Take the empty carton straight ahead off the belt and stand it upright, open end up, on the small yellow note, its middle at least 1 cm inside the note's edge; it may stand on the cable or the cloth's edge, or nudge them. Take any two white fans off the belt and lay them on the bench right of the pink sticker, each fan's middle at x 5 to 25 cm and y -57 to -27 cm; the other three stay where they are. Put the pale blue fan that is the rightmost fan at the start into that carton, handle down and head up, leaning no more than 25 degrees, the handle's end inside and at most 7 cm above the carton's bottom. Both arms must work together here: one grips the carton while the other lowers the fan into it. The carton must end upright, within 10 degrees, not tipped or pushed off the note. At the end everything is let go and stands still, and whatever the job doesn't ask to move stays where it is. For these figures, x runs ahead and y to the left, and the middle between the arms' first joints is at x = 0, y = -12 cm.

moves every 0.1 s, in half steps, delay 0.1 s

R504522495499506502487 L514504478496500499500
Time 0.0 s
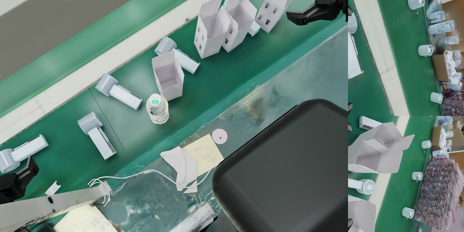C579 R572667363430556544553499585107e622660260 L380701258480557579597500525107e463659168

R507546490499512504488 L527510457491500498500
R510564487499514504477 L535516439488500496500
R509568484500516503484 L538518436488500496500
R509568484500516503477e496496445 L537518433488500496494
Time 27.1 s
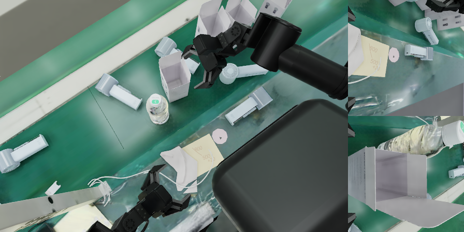C579 R504707321433568472462501592098e611657290 L500705244562557553565500424098e436623151

R492502497
R491502498
R491504498
R490504497
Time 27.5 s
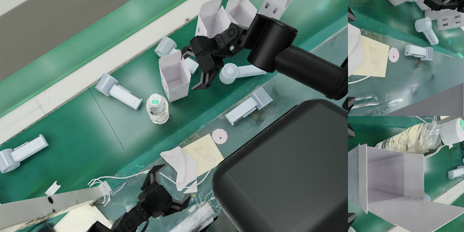C579 R502708321433568471461500592098e610658290 L500705244562557553565500424098e436623151

R490504497501498498500
R490504497
R494502498
R498502499500500500460
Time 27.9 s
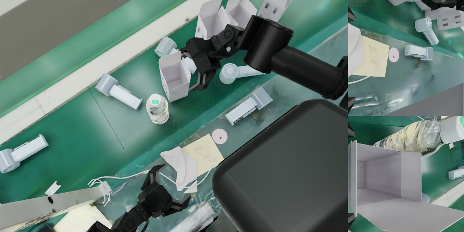C579 R500708320433569471460500592098e608658290 L500705244562557553565500424098e436623151

R500500500500500500460
R500500500500500500460
R500500500500500500460
R500500500500500500460
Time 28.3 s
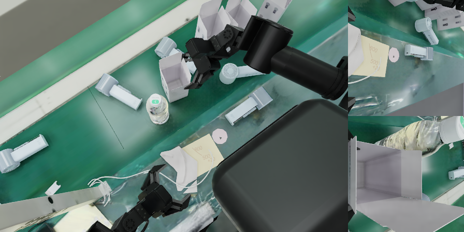C579 R500708320433568471460500592071e608658290 L500705244562557553565500424098e436623151

R500500500500500500460
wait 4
R502484501
R503468502
R505444504
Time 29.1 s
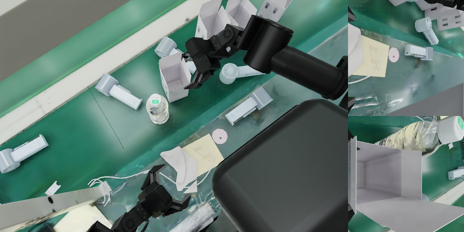C579 R500707320433569471460500592071e608658291 L500705244562557553565500424098e436623151

R506428505
R506426505
R505430506
R504460505
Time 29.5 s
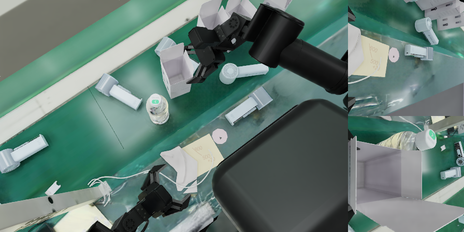C579 R501694320433569471461501592071e610656293 L500705244562557553565500424098e436623151

R499484504
hold
hold
R506494485502492494490
R511490468507486488490
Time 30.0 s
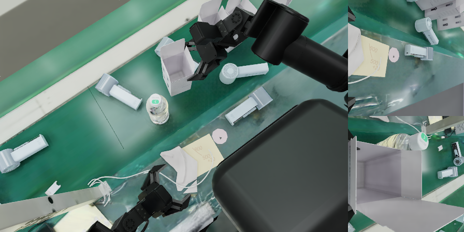C579 R502691320434569471460500592071e611655294 L500705244562557553565500424098e436623151

R515482454511478481490
R517480440514472478490
R517476440517470478490
R518478439517470478490
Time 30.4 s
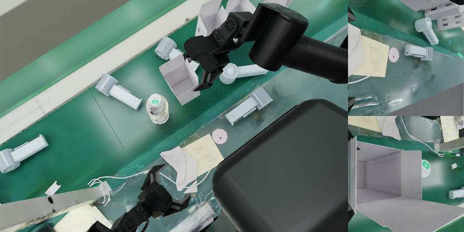C579 R505688310450580467446501584071e610651301 L500705244562557553565500424098e436623151

R516484438519470481490
R515490436518466483490
R518500436514464485490
R517506440513462490490
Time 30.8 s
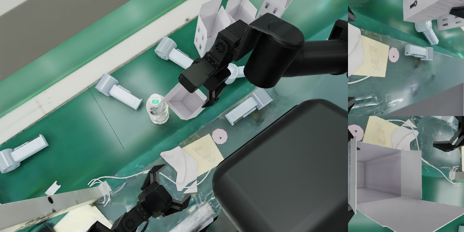C579 R509685298469589468429500570071e607646309 L500705244562557553565500424098e436623151

R517518440509460494490
R516524442505460496490
R516534448502460497490
R514540451500462500490
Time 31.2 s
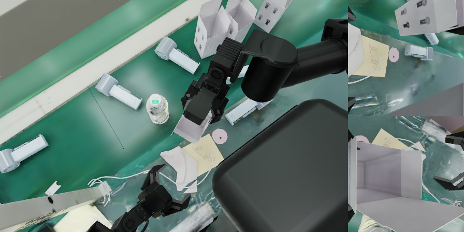C579 R512689285481592466412500547071e604644311 L500705244562557553565500424098e436623151

R515546454497462500490
R515548454496462499490
R514548451496462499490
R511546451496462499490e479502505
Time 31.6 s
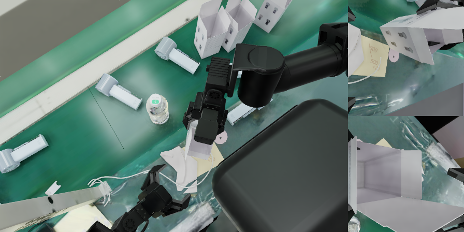C579 R515698276492591460402500520071e603645311 L500705244562557553565500424098e436623151

R512546454496460499490e474502505
R512546457496460499490
R512542457496462499490
R519548454492462497490
